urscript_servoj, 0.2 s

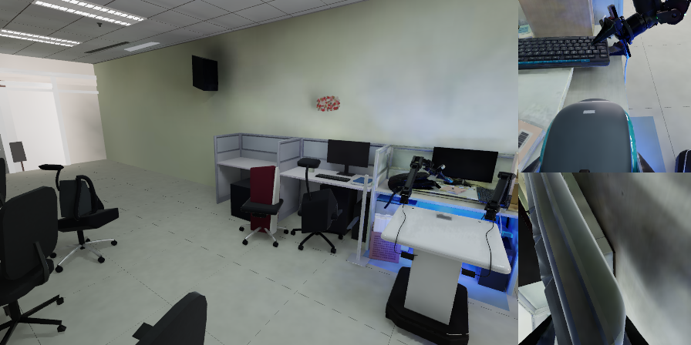R joints -20 118 31 68 -44 87, 412 -337 57, 88 40 -27, -32 7 -95, 43. L joints -16 117 105 -48 60 60, 413 27 232, -3 -90 -44, -100 3 -1, 59. Camera -2638 73 901, 79 56 -24, 58 -82 0
servoj([-0.3515, 2.0606, 0.5354, 1.1878, -0.7758, 1.5131]) # right
rq_move(131) # right
servoj([-0.2878, 2.0379, 1.8294, -0.8446, 1.0443, 1.0517]) # left
rq_move(84) # left

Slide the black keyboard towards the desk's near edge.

servoj([-0.3502, 2.0579, 0.5358, 1.2000, -0.7741, 1.5148]) # right
rq_move(255) # right
rq_move(202) # left
